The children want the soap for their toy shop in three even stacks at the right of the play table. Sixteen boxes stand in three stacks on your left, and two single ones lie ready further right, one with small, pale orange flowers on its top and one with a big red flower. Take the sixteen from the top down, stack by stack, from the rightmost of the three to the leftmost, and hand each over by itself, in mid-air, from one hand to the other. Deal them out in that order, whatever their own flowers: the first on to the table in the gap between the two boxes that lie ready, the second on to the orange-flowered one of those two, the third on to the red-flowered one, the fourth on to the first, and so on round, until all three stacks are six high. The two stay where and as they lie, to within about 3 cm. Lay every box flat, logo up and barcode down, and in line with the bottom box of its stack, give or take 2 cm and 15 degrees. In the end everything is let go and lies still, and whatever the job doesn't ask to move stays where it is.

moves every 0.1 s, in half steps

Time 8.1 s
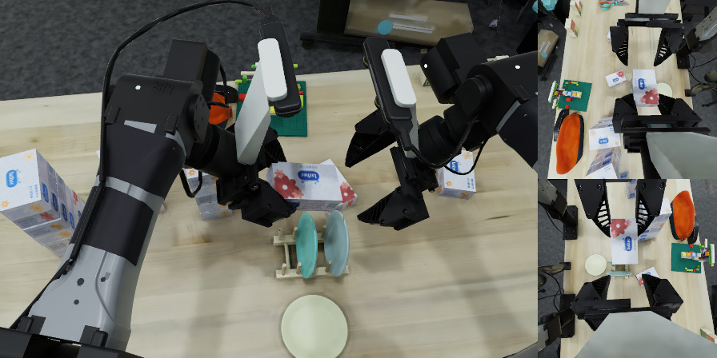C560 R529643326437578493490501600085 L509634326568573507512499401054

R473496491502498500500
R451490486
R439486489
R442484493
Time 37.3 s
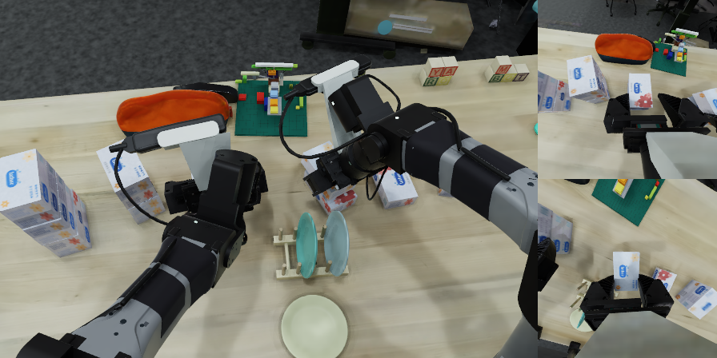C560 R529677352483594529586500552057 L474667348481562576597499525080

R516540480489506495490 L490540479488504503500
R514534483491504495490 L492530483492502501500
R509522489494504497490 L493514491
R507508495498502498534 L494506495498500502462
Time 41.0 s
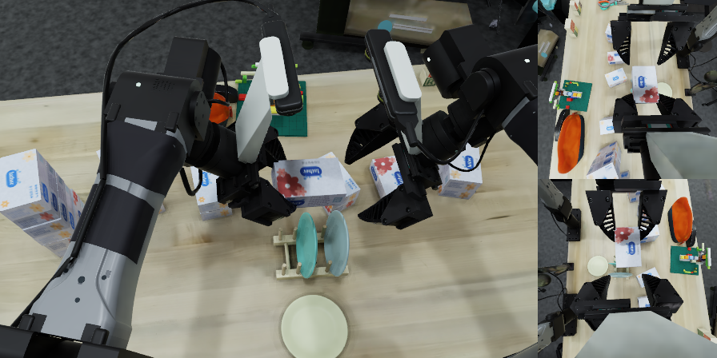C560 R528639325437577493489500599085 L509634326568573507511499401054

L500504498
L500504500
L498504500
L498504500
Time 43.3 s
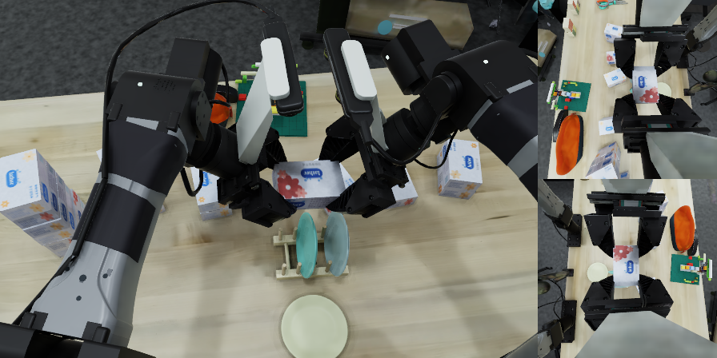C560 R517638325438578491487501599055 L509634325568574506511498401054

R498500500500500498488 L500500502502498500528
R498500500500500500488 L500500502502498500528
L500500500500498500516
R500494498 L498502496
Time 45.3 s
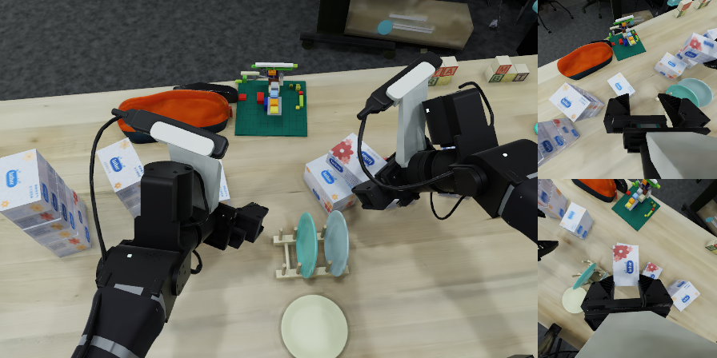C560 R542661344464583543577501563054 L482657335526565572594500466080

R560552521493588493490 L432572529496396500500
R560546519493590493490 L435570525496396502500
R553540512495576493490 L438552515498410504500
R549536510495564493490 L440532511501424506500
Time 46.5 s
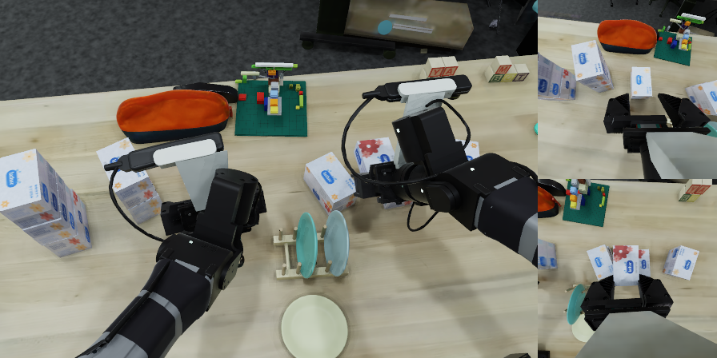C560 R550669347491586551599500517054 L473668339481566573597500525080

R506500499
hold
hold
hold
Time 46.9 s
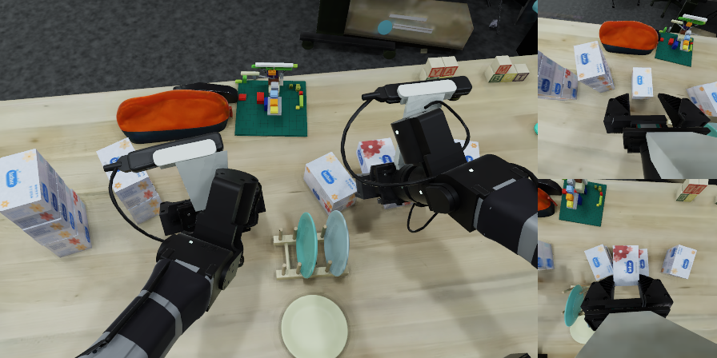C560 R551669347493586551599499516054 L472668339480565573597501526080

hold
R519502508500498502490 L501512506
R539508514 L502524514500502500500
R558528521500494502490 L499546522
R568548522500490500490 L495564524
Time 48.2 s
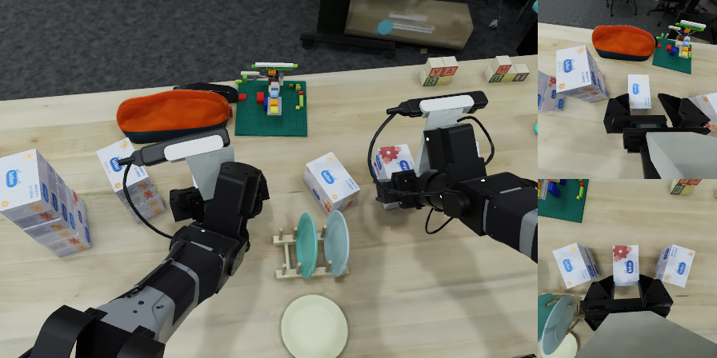C560 R563681352492584553599499517054 L474674349481561577597499525080

R498510498496494502490 L489550477486504502500
R498510498496494502490 L489550477486504502500
R498508498496496502490 L487548476486502500500
R498506498 L491544477486502500500
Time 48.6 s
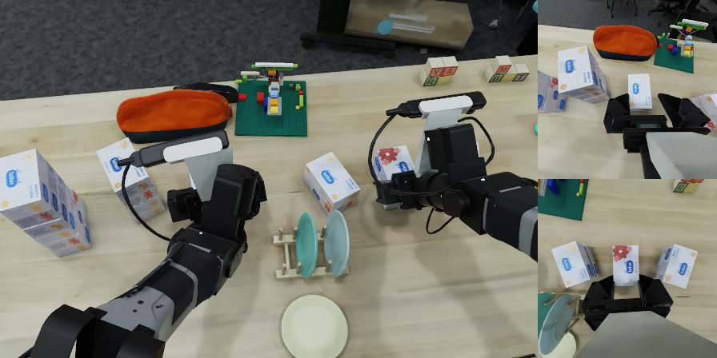C560 R563682351491585552598499519054 L473674349480560577597501525080

R498502500498498502537 L497540477486502498461
R500500500500500502537 L502538478486502498461
R500500500500500500521 L514536481487506494483
L514544480485506494500
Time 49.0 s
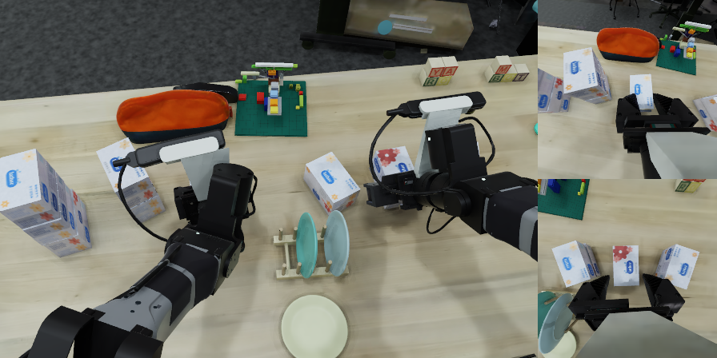C560 R563683351490585552598500520090 L471674349478559578596501526044

R500492496 L513532477486504496500
R501484492 L511522477486504496500
R504462482 L515494472486512496500
R504436478 L518468468486520496500
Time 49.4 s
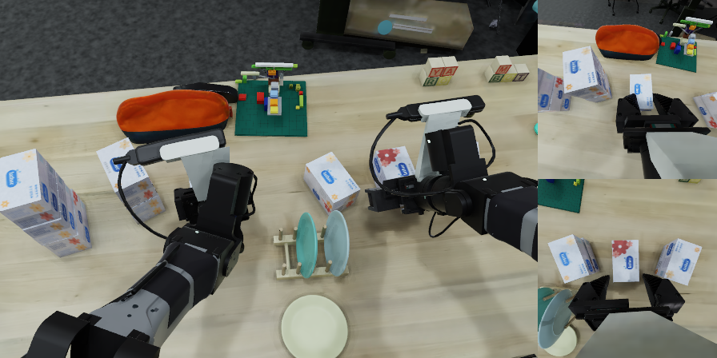C560 R564683347491588547598500520090 L471674347480563575597503524044

R504406480510500501500 L526442467488538497500
R502386486514500504500 L531416477494554495500
R494382485514498504494 L542392487503568492500
R484386482514498504494 L553368496511578491500
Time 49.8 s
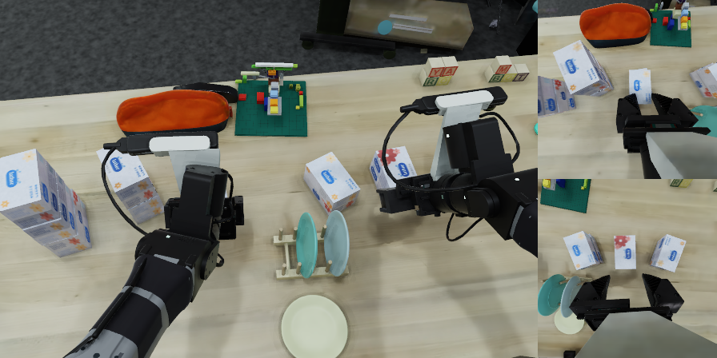C560 R565670341491588547598500520086 L472672338497575566600502501043

R466394480516478504500 L564348499519584492500
R452400478516460504500 L571342498521586492500
R440404475515438506500 L578348491523588495500
R431406472515420508500 L578352487523588495500
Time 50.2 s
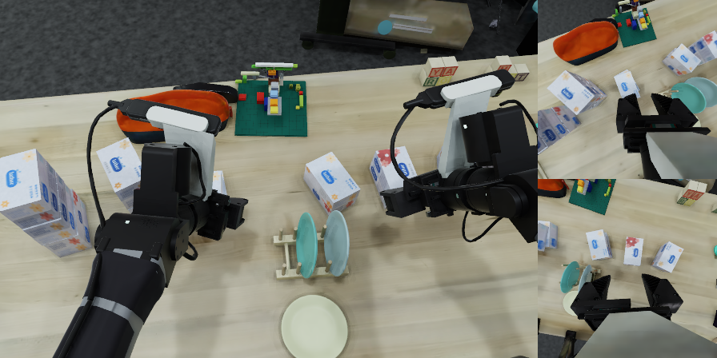C560 R559659337481587546593501538084 L479659334525578558593496465043

R423408469515408508500 L581356481525588495500
R419408467517404510500 L583360481527588495500
R413416470517402512500 L587378482525586495500
R411428472515400514500 L589392482525586497500
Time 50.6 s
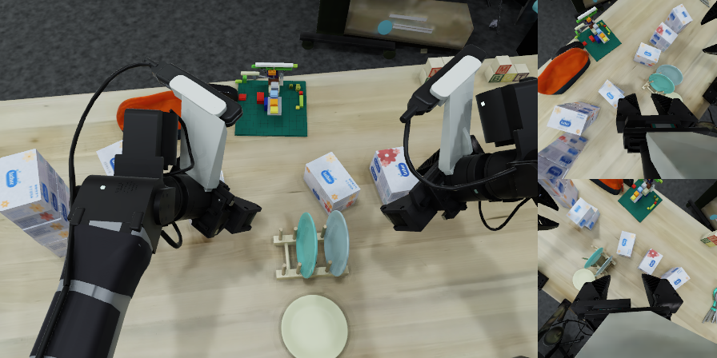C560 R548647330458585533566503575084 L489647328548577541572492431043

R406442473513400514500 L592404484525584495500
R402448475514400516500 L596412487527584495500
R410456480514402518500 L594426489525586495500
R416464480514402520500 L585436494525584495500
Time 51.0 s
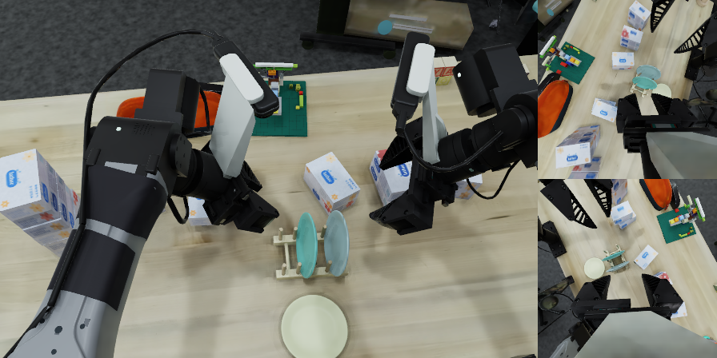C560 R537642327444582508525507597084 L501641325561578517540488409043

R435472489514418518500 L566446502527570493500
R449474492516434518500 L552450506529556491500
R467476492515458514500 L536450504527538491500
R474478495513474512500 L528450505525524491500
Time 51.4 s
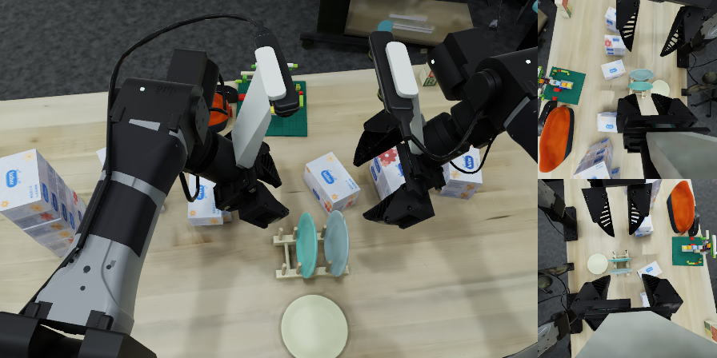C560 R531641326440579494495504600084 L506640325564576504517491402043

R481480494507486509500 L524454503523516493500
R485484492503490508500 L522456502519512492500
R487486492501494506500 L520458502517508492500
R487488492499496506500 L520458502515508492500
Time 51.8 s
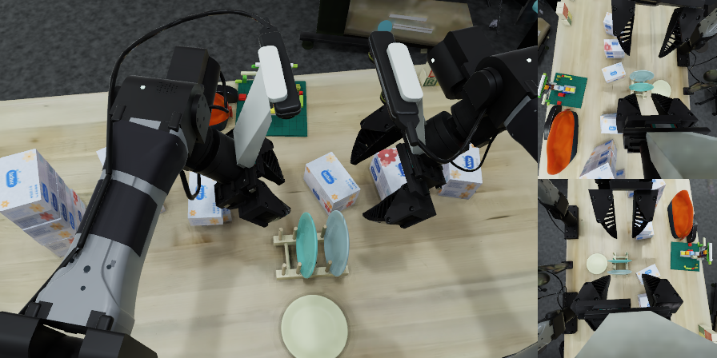C560 R530640326438578494491501600084 L508639326566575504513494401043

R489490495 L516464500513506493500
R492492497 L510472499511504495500
R496496500 L504482498506502499500
L500486498
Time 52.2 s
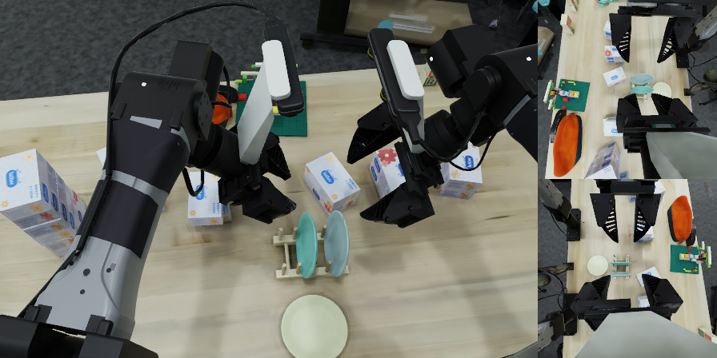C560 R529639325437577493490501599084 L509636326567574505511497401043

L500488498
L498494498
L498496498
hold
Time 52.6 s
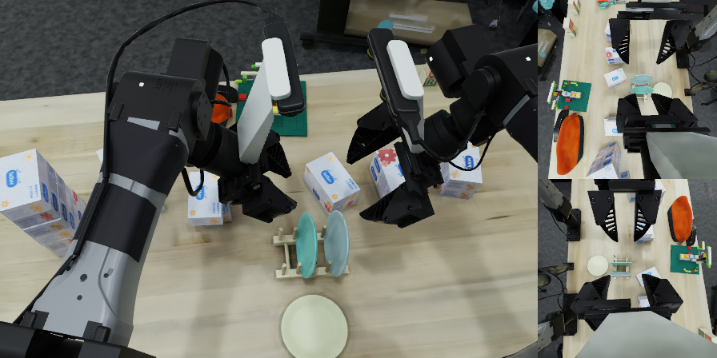C560 R529639325437577493490501599084 L509634326567574506511499401043

hold
hold
hold
L490496501500498500540
L482492502500498500540
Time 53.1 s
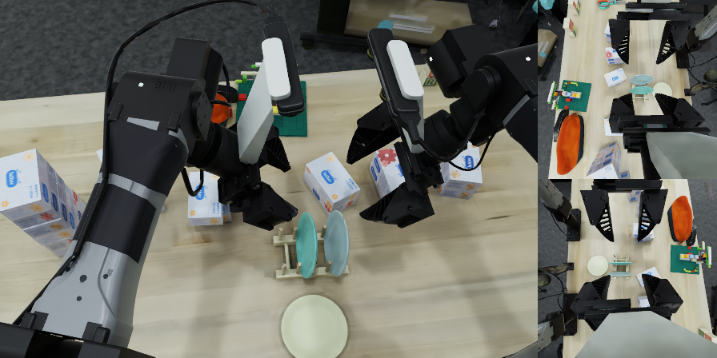C560 R529639325437577493490501599084 L509634325567574506511498401073

L456500501500492500519
L433512504502484498500
L417536503500460496500
L418558497497442494500
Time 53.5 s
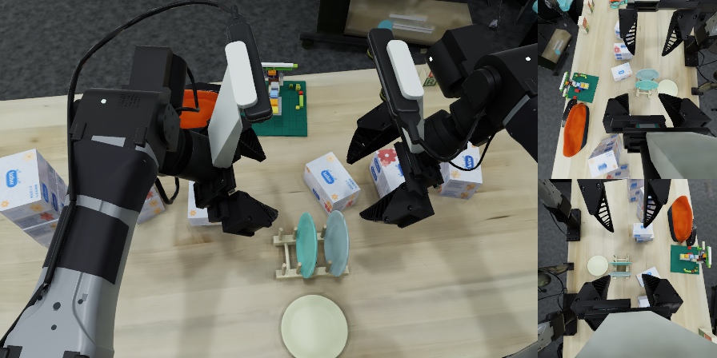C560 R529639325437577493490501599084 L500634327567572520522507403083

L423574489489426493500
L421582487481416490500
L421594491477408489500
L418604495475404487500
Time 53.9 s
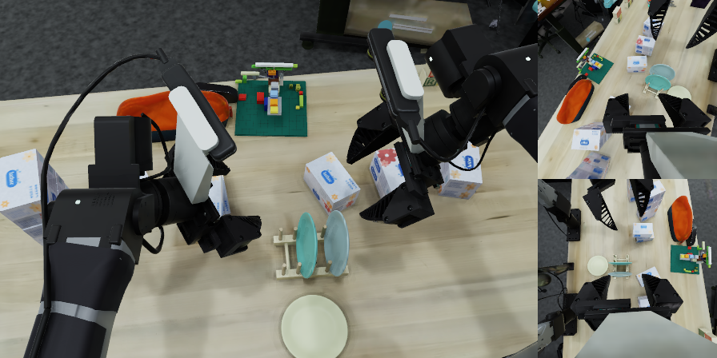C560 R529639325437577493490501599084 L489641327559565548556510418083

L415610500475402487500
L411614504475398487500
L414618510477396489500
L418618515479396490500
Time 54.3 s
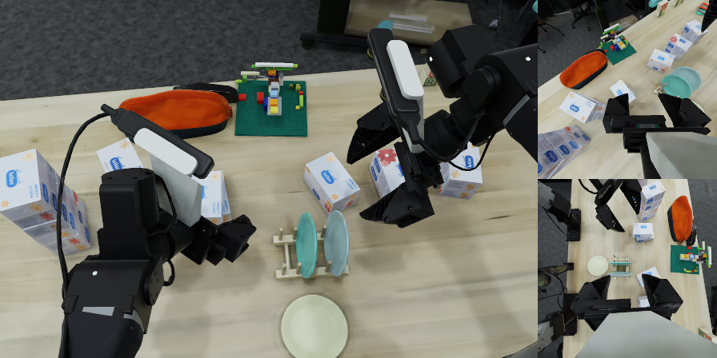C560 R529639325437577493490501599084 L480653329537562569586505449083

L428610516483396490500
L432600516487392492500
L438580511488406497500
L437570507488418499500
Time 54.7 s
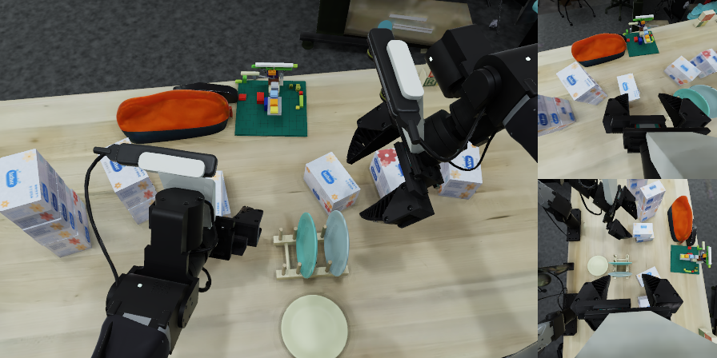C560 R529639325437577493490501599084 L477661332512562578599499486083

L437558501490440503500
L450548496492460503500
L461542491491474505500
L471544489489482505500
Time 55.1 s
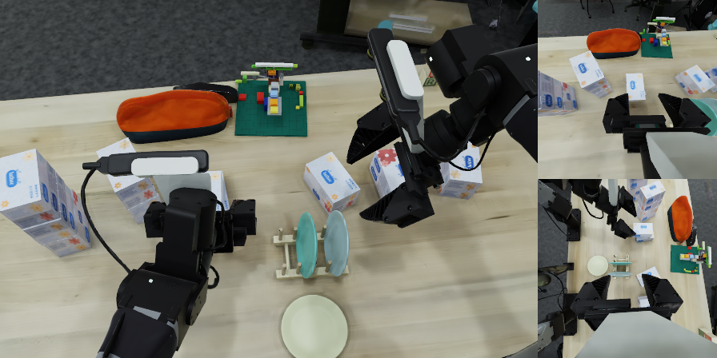C560 R529639325437577493490501599084 L473662333500562579600498502083

L475544489489486505500
L477544487489488505500
L481536490491490505500
L487520494496494504500
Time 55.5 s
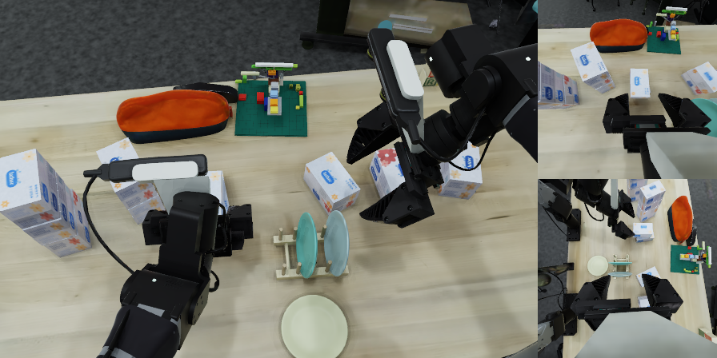C560 R529639325437577493490501599084 L470667332495565576600500507083

L492508497
L498504498
hold
hold
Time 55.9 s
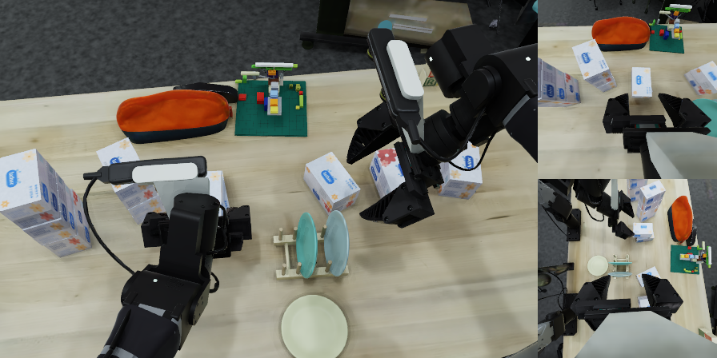C560 R529639325437577493490501599084 L470668332493565575600501508083

hold
L499512508
L498524514
L496546520498504500500
L496560522496504500500
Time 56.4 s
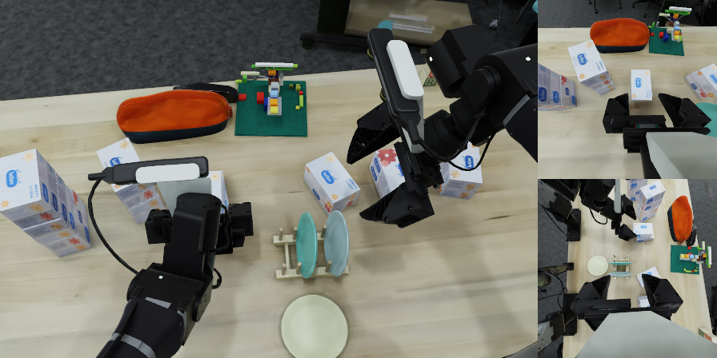C560 R529639325437577493490501599084 L470671335494563577600500508083

L496558520494504501500
L498550516494506501500
L501532512496506502500
L499522508496506500500
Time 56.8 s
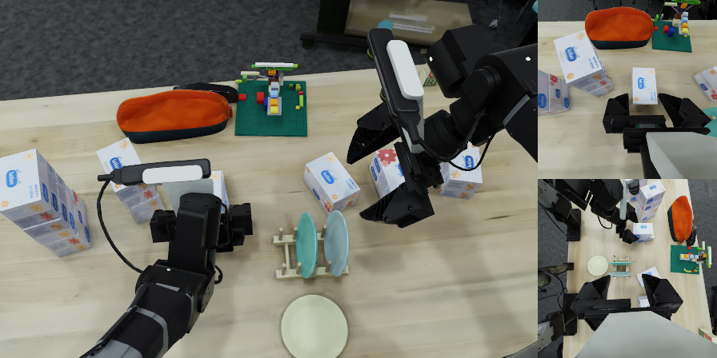C560 R529639325437577493490501599084 L470678338494564576600500508083

L500514504
L498508502
L500506500498504502494
L500504500498504502494
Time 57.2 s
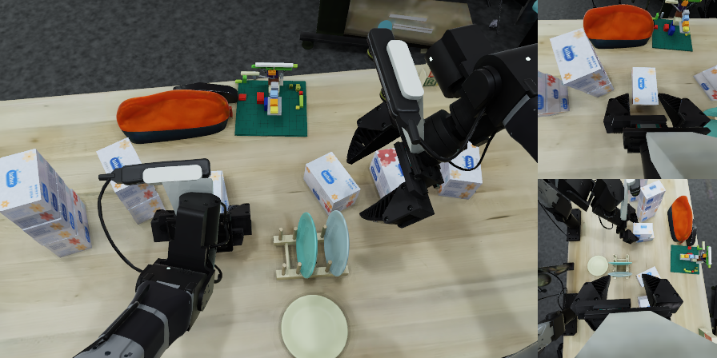C560 R529639325437577493490501599084 L470679338494565576600500508081

L500504500498504502461
L500502500498504502464
L500502500498502500484
L500502500500502500486
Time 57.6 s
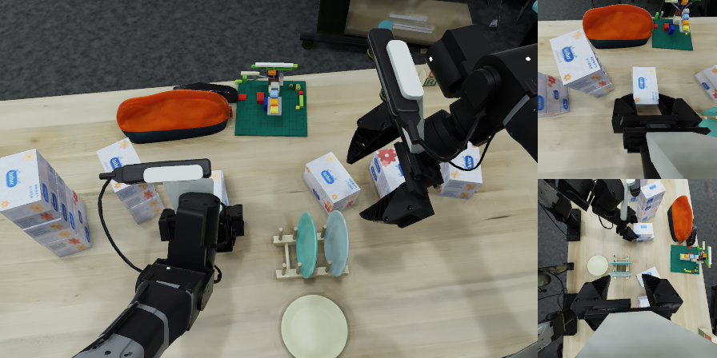C560 R529639325437577493490501599084 L470679338495565576600500507056

L500488500500502500487
L500476498500500500487
L505442493500512500490
L511408491500522500490
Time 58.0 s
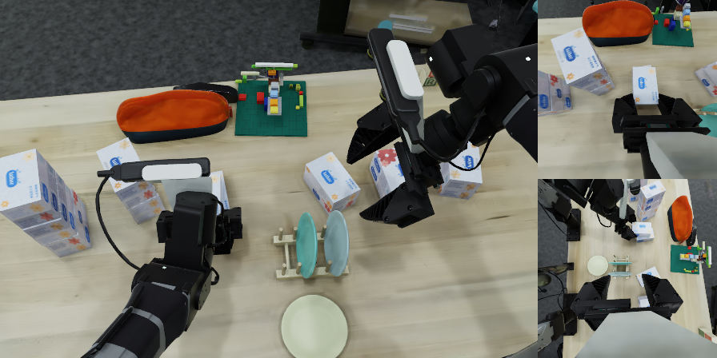C560 R529639325437577493490501599084 L469678335496569572600502504055

L529378495504546498490
L546350505511566495490
R500500500 L563330511517580492490
R502500500 L578328505519590492490
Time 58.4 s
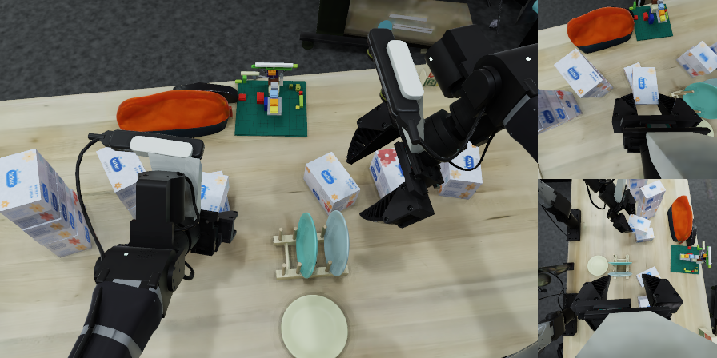C560 R529639325437577493490501599084 L472665331515576563597499478055

R502502500 L593338497519594492490
L600348491521596494490
L608362490519596494490
L610378484517596494490
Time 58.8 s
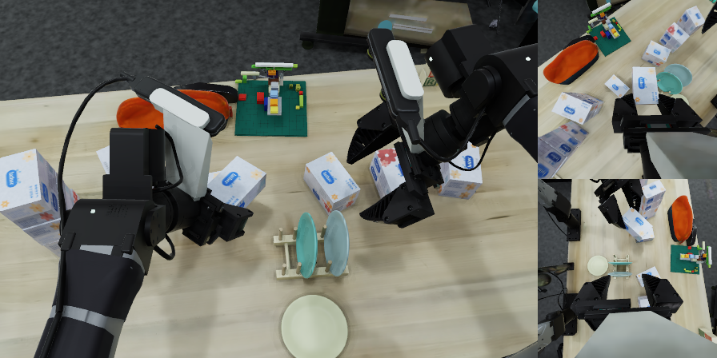C560 R529639325437577493490501599084 L484648328543577548578495438055

L616394485517596494490
L624404486519596494490
L618424489521596492490
L604440492519592492490
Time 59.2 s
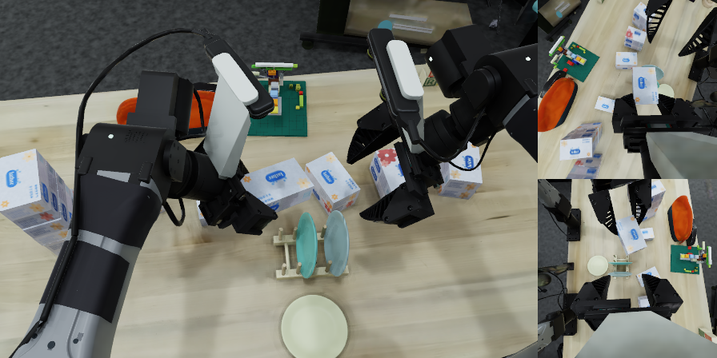C560 R529639325437577493490501599084 L499640326560577521543492410055

L577452497519576492490
L562456501521562490490
L544458501519540488490
L534458500517524488490
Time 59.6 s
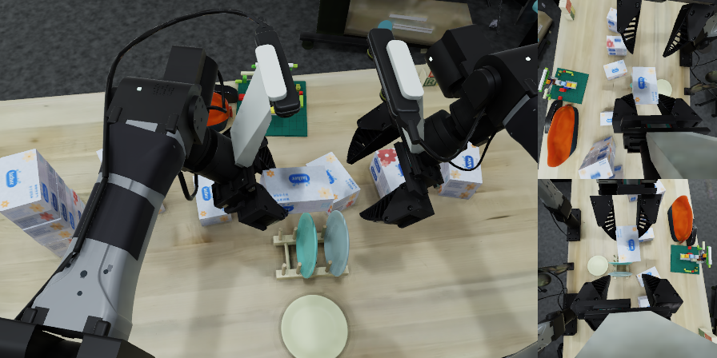C560 R529639325437577493490501599084 L506639326563577506517494402055

L527462497514514487490
L525462497509510489490
L525464497507508489490
L525464497507506489490
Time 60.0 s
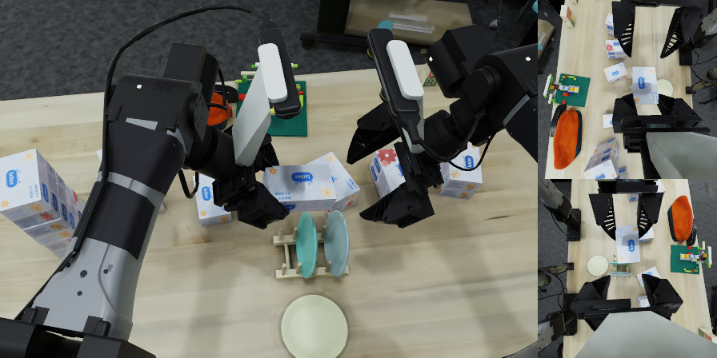C560 R529639325437577493490501599084 L507637326565576506513497401055

L521472496505504491490
L512482497503502494490
L506486499
L502490500
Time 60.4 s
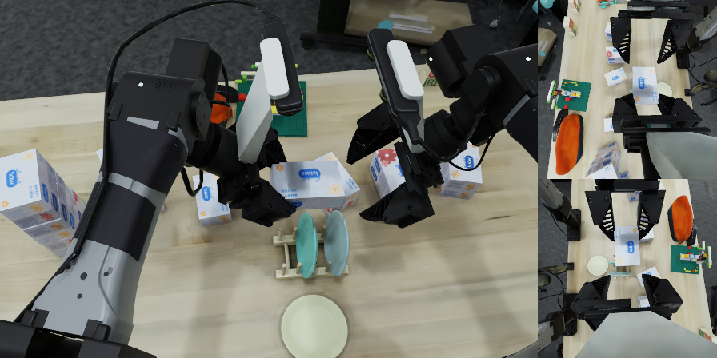C560 R529639325437577493490501599084 L509635326568573506511498401055

L500496498
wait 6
R488502499502498498500
R476502499
R456502499502496498500
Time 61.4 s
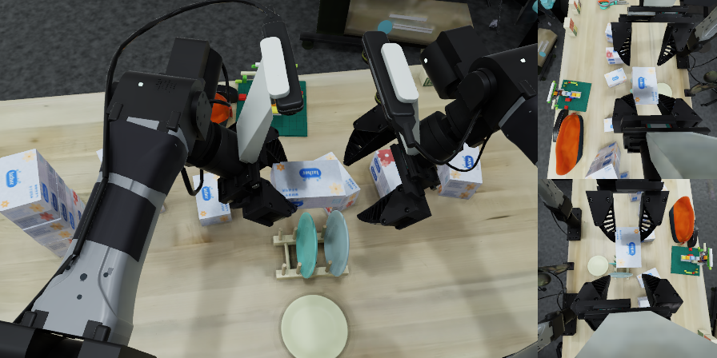C560 R527639325437577492488500599084 L509634326568573506511498401055

R441502501
R443500502
R451496504
R467492508
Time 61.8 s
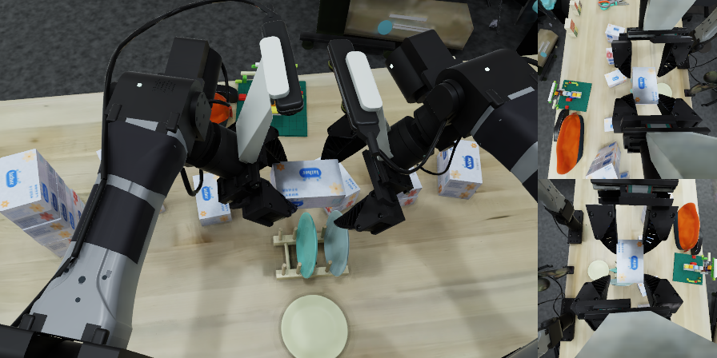C560 R519641323438578490485501599084 L509634326568573507511499401055

R475488511
R483486512502504500494
R486484515504504500494
R490484515504502500491
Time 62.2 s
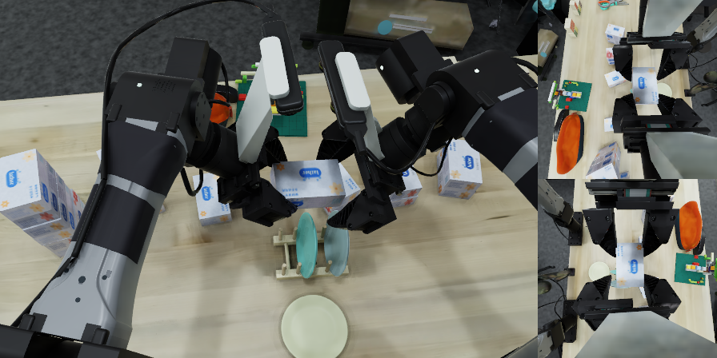C560 R517641323439579489486503599077 L509634326568573507511499401055

R492482513506502501493
R491482511504502502467
R491482509504502502470
R490482503502500504482 L496504504
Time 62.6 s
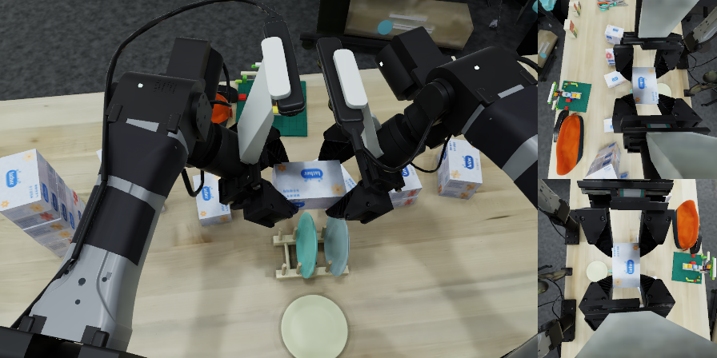C560 R517641324440580491487501599060 L510634325568573507511499401055

R490484501502502504482 L496506504
R492486501499502506482 L498506502500500502526
R492488499 L498506502498500502526
R492486499499500506490 L498508502498500502516
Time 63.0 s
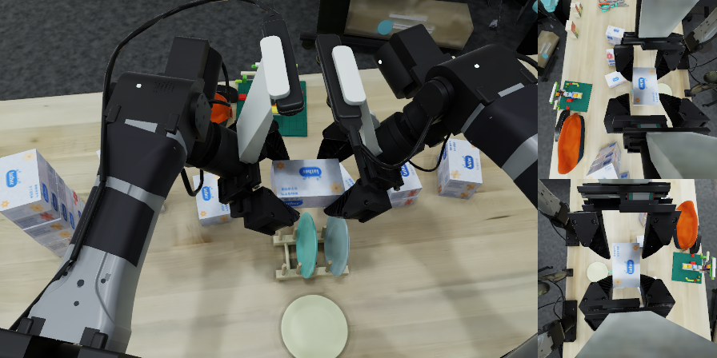C560 R516640324439579491488502599060 L510633326568573507511499401080

R496492500 L498508502
R512498503 L488504499
R526506505 L480502496
R557510513502508498490 L456506497498494500500
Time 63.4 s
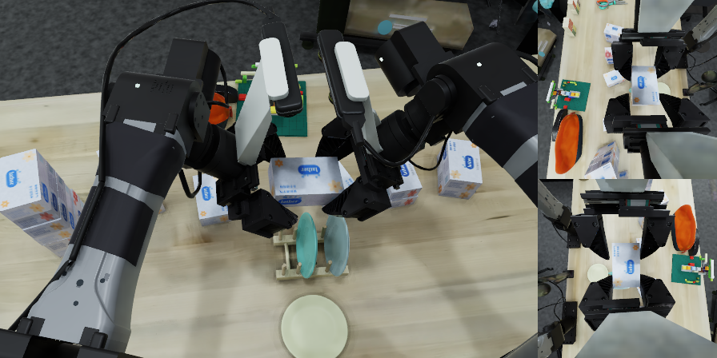C560 R517639325438578492488501599060 L508634325567574506512498401080

R586516522502518498490 L434510500502486498500
R608526526501540494490 L424526499502464496500
R612526527503558494490 L427534502507448495500
R609528529501572492490 L436544501503432494500
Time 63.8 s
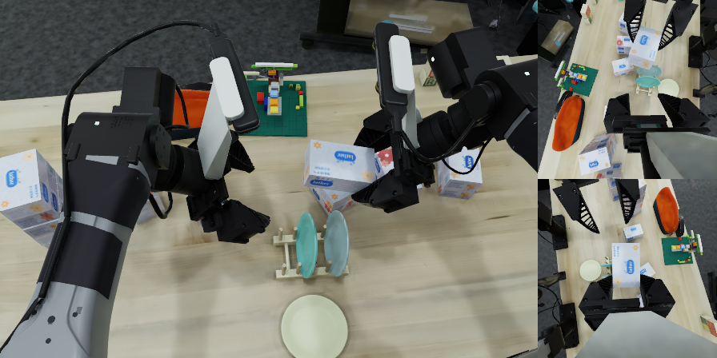C560 R531641332437577508510499599060 L496640327566572524530504405080

R613534529495584489490 L439556503495422493500
R615548533487590486490 L441570507487414490500
R619558536483594488490 L440580511485410490500
R620562540483596488490 L440586515485406490500
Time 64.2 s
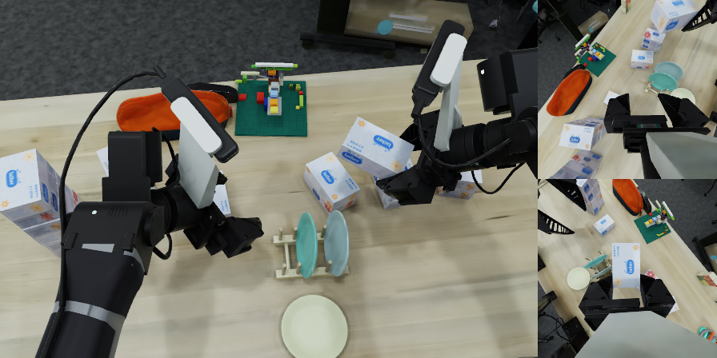C560 R545645340446578533551499586060 L488650329553568551565506424080

R624562540483598488490 L439588519487406490500
R624562540485600488490 L443588522489404491500
R628562541485602488490 L443590526491404491500
R629564537485604490490 L440586529493400493500
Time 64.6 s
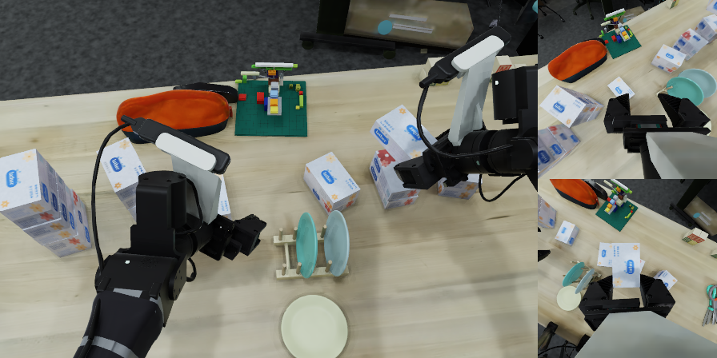C560 R560652349466581549584502555060 L482663333531566569590502457080

R629562535487604490490 L436582535494398495500
R620560528485604490490 L440574535496398498500
R610562521483604490490 L438570529496398500500
R593558511485588488490 L443546522500412502500
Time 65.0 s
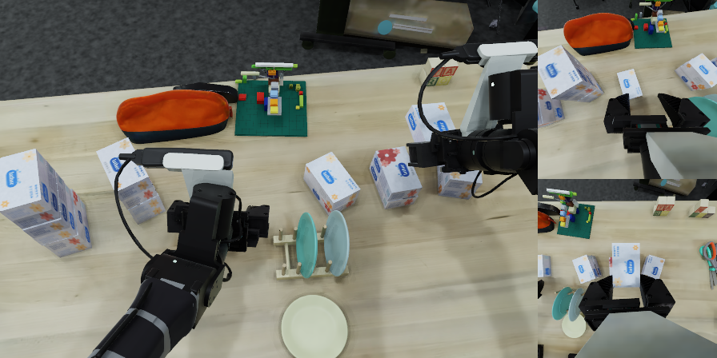C560 R573659355490584553599505512060 L479675337501568573600500498080

R580542507491574487490 L447522520506426503500
R558522501497548488490 L459494522512450501500
R548514499500532486490 L473476523514468502500
R540510499500520486490 L483472524512480501500
